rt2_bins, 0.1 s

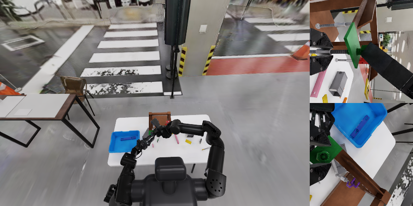R 487 82 297, 45 41 -79, 68 -73 1, 33. L 485 88 203, 70 -70 -13, -71 -71 0, 13. Camera -84 47 1376, 65 1 -76, -2 -100 -3

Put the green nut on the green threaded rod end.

0 128 128 128 129 128 142 171 128 128 128 128 128 128 255
